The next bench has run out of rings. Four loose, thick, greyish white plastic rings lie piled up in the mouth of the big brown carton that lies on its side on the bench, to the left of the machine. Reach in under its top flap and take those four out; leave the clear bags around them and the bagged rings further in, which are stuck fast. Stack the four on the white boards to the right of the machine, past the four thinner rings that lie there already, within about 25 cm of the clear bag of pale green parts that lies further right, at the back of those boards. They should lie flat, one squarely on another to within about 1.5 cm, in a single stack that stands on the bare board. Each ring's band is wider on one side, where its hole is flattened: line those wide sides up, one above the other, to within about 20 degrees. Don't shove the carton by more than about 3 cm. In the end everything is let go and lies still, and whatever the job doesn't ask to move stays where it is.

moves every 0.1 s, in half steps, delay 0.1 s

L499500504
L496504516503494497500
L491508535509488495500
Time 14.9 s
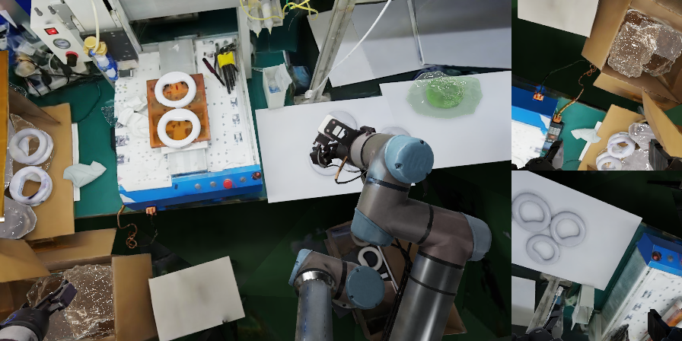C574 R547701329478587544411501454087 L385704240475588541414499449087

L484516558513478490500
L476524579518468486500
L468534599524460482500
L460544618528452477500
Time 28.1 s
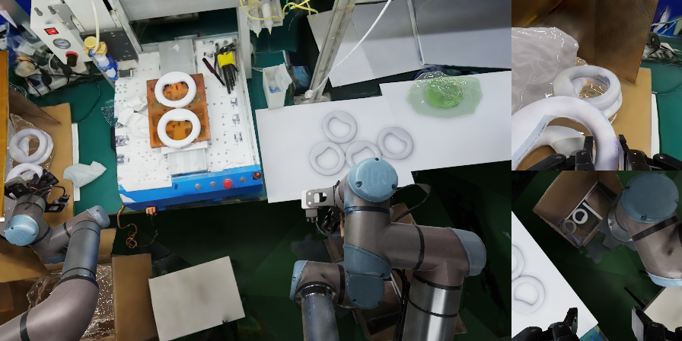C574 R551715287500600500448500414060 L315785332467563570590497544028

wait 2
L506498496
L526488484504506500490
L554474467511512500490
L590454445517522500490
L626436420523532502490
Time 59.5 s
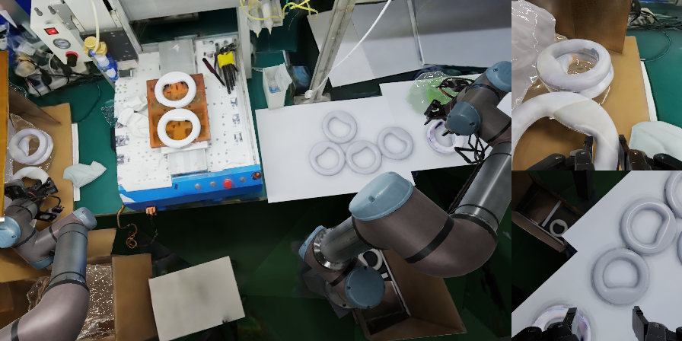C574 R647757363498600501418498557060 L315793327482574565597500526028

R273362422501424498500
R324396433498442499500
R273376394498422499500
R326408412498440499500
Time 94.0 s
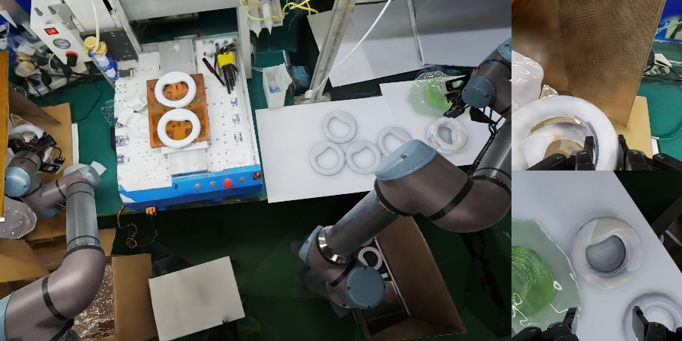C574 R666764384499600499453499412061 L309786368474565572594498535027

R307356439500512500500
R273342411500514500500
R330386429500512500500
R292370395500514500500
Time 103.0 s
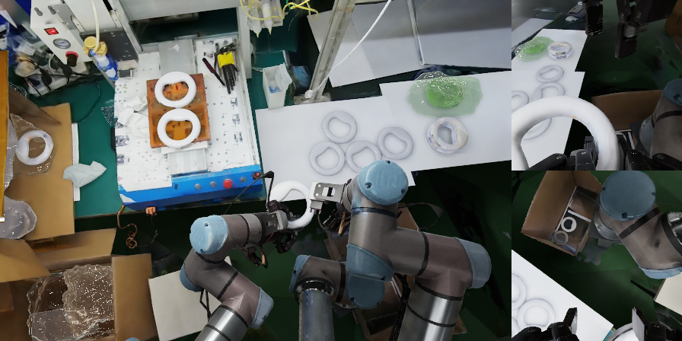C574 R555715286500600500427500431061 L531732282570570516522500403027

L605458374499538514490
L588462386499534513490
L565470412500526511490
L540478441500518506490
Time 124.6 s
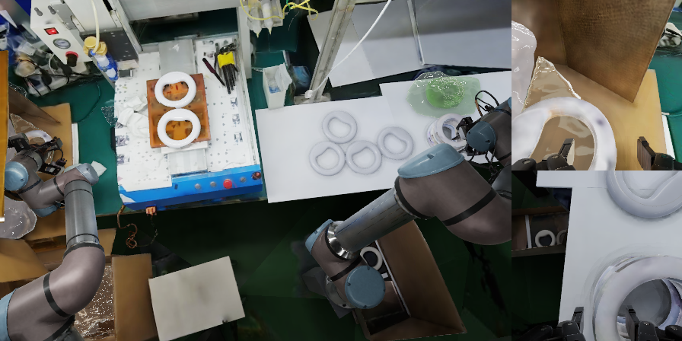C574 R687791360500600500479500598054 L308798366479575563594498534068

R502490501 L496520509496500499460
R502482501 L498514506
R502474501 L499508504498500499460
R502464501 L499504502500500500463
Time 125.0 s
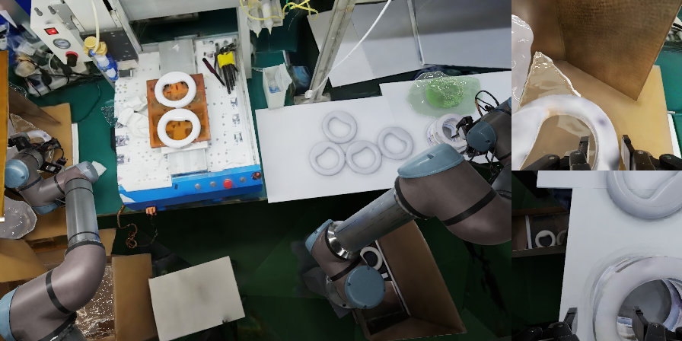C574 R687791360500600500479500598060 L307800368479576561594498534032

R502460501 L500502500500500500472
R502458501 L500500500500500500472
R502466501 L500500500500500500473
R502466501 L502494501
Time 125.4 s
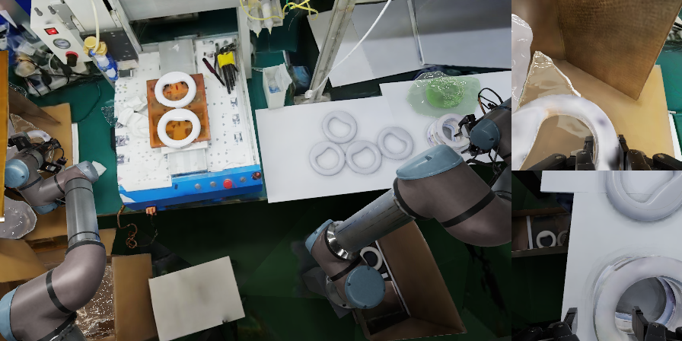C574 R687787360500600500479500598060 L307801368479576561594498534027

R502466501 L506486500504500501490
R502462501 L508476501
R502460501 L513468501507500503490
R502468501 L513464501507500503490
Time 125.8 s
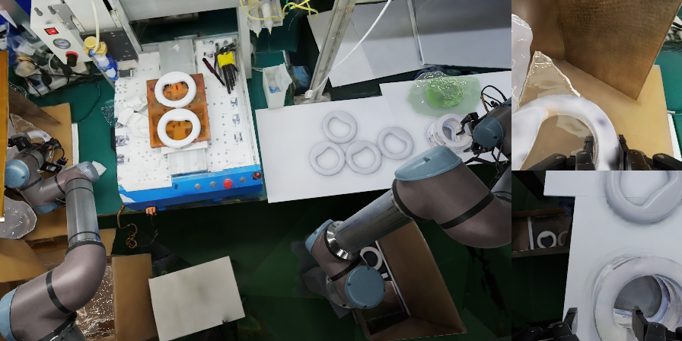C574 R687784360500600500479500598060 L307801368479576561594498534027

R502476501 L510466502507500503490
R502484501 L508472501
R502490501 L506476500
R502494501 L504480500
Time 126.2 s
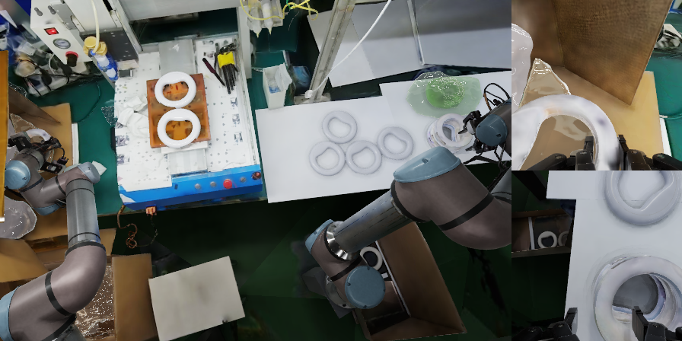C574 R687780360500600500479500598060 L309797368478574563594498534027

L504482500
L504484501
L504484501504500501490
L502484501
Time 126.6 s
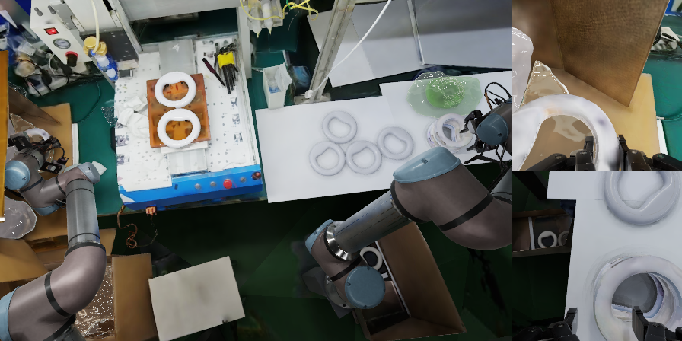C574 R687780360500600500479500598060 L309796368478574564594498534027

L502484501
L502484501
L504484501
L504484501
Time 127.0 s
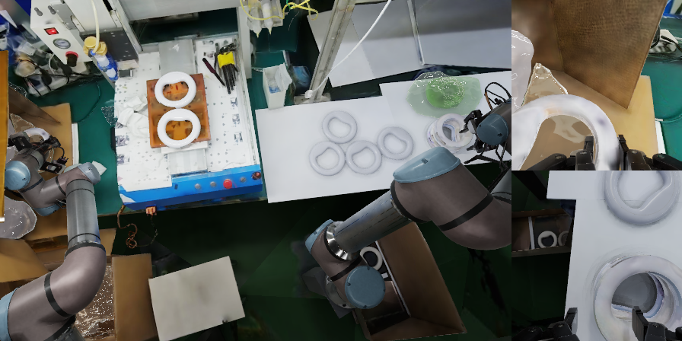C574 R687780360500600500479500598060 L309795368478573565594498534027

L504484501504500501490
L504484500
L504484500
L503486499
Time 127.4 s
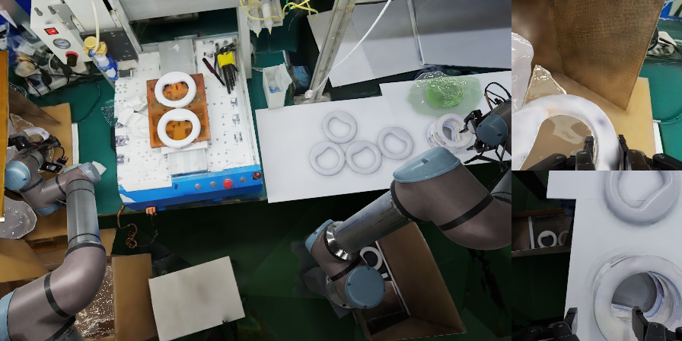C574 R687780360500600500479500598060 L310794368478573565594498534027

L502488501
L500490500
L500490500
L500490500
L500492500
L500492500
L500492500
L500492500
L500492500
L500492500
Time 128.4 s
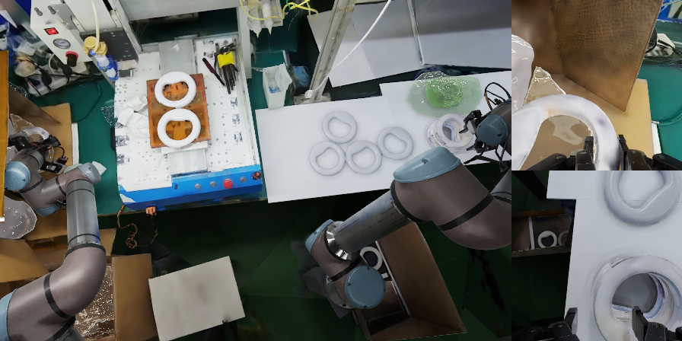C574 R687780360500600500479500598060 L310793368478572566594498534027

L500494500
hold
hold
hold
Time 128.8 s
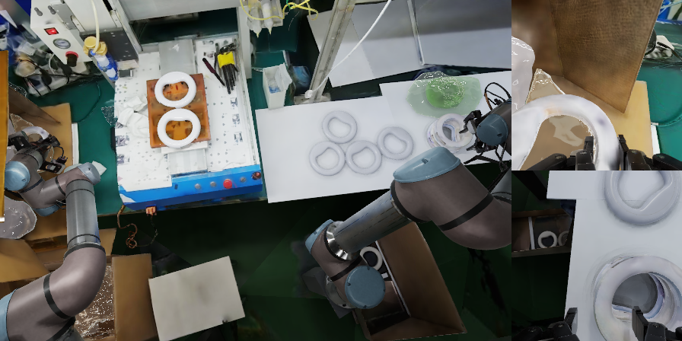C574 R687780360500600500479500598060 L310792368478572566594498534027

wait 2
R491490501500498500500
R465464501500490500500
R424424502500478500500
R371378501500462500500
R317336491500446500500
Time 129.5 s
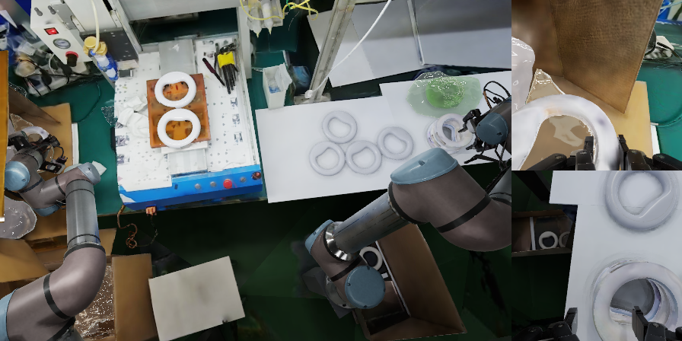C574 R684776360500600500475500597060 L310792368478572566594498534027

R343362490500454500500
R303338472500444500500
R265322449500434500500
R302356452500446500500
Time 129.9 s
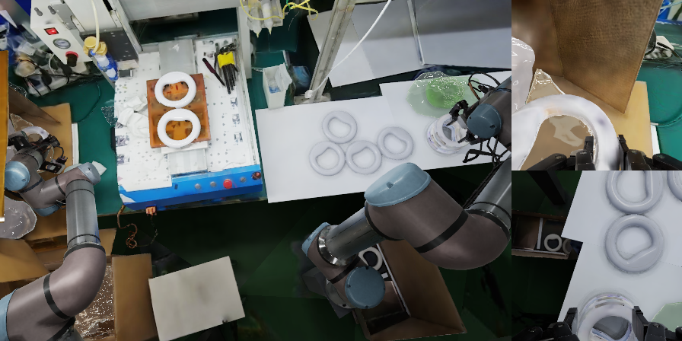C574 R663758359500600500456500590060 L310792368478572566594498534027

R261340424500434500500
R321384436500450500500
R278368402500436500500
R329404420500452500500
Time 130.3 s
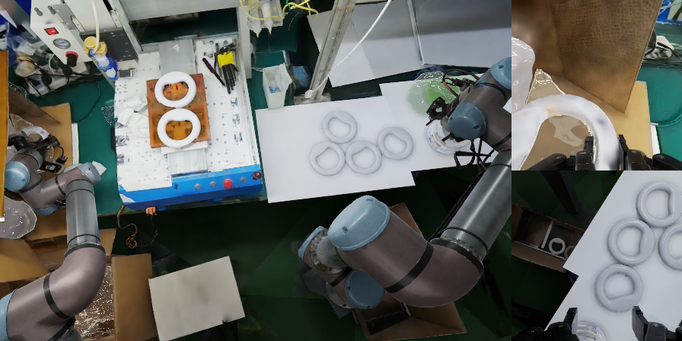C574 R638739352500600500435500576060 L310792368478572566594498534027

R285390379500436500500
R334420403500452500500
R293410359500438500500
R342436387500452500500
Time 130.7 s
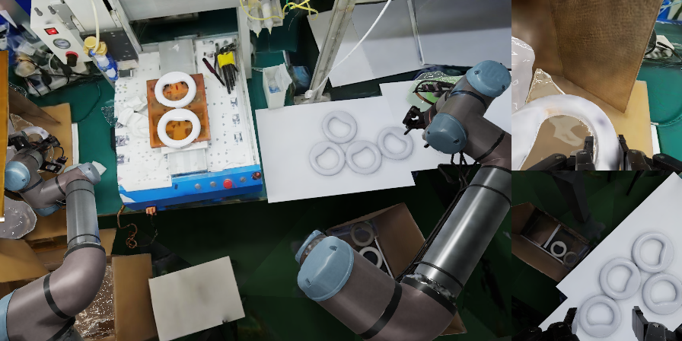C574 R615726340500600500419500559060 L310792368478572566594498534027

R310432344500438500500
R290438306500428500500
R330454337500440500500
R324464308500434500500
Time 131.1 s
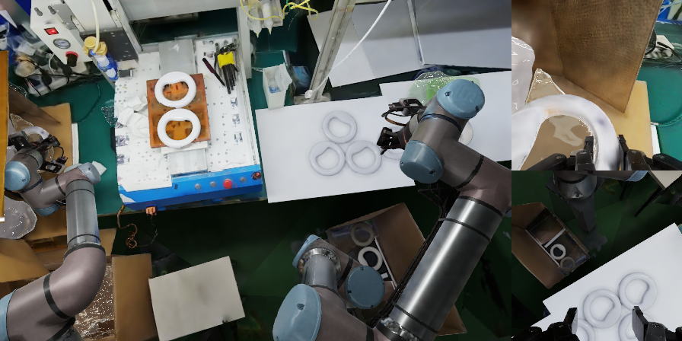C574 R592718322500600500407500537060 L310792368478572566594498534027

R333478297500432500500
R371488336500446500500
R378498330500446500500
R394506338500450500500
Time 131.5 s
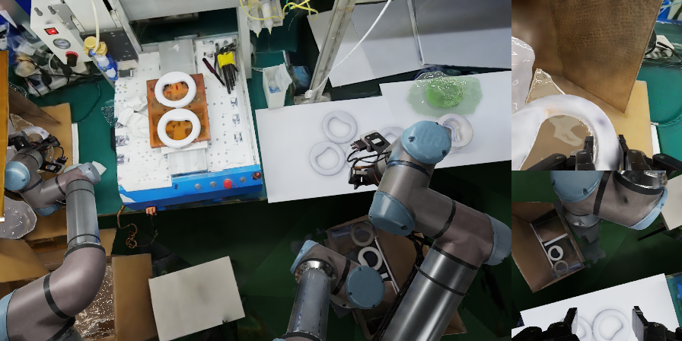C574 R572714300500600500401500512060 L310792368478572566594498534027

R408512350500454500500
R430512378500462500500
R454510415500474500500
R473508449500484500500
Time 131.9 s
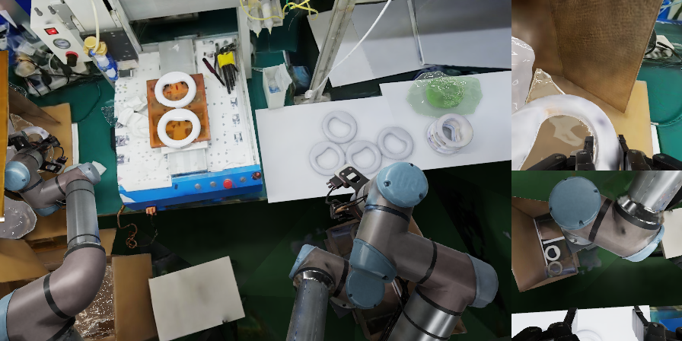C574 R561714283500600500400500493060 L310792368478572566594498534027

R487504473500492500500
R492504486
R496502494
R497502497
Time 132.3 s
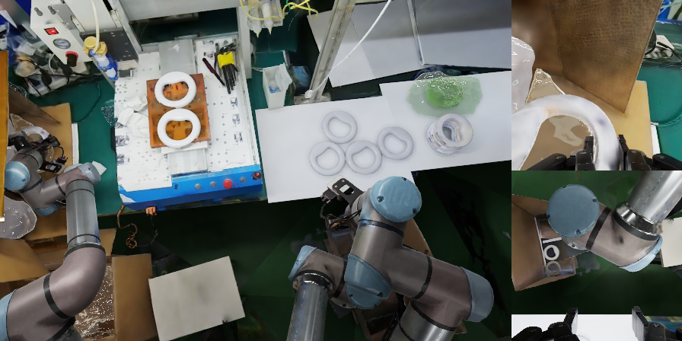C574 R559715278500600500401500488060 L310792368478572566594498534027

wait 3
L503498499
L510494491504502500490
L521486480506506500490
L535472464511510500490
L551458447515512500490
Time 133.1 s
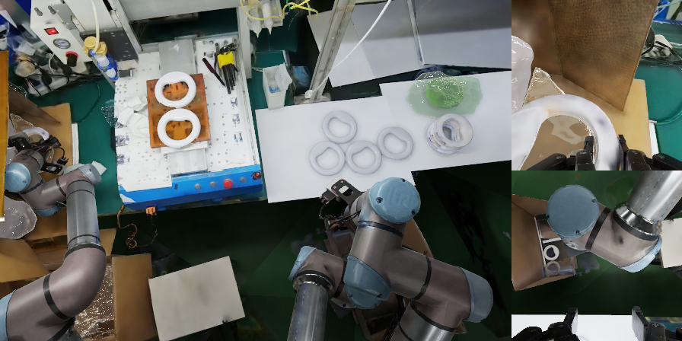C574 R558715278500600500401500488060 L311792367478571567594497533027

L568448426520516499490
L585438404524518499490
L604428382528522500490
L620420358530524501490
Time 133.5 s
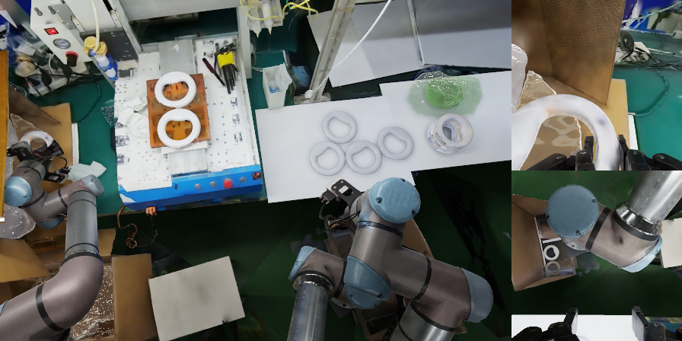C574 R558715278500600500401500488060 L319787359483566573596495527027

L637414337533526502490
L653410317533528502490
L622430352527522502490
L632428339526522504490
